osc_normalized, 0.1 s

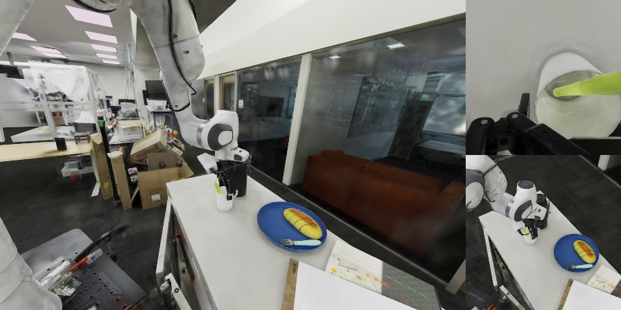R 563 -47 62, 0 1 -100, 58 82 1, 88. Camera 57 -365 446, 82 47 -32, 51 -86 4

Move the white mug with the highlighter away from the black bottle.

[0.002, -0.001, 0.000, 0.000, 0.000, 0.000, -1.00]
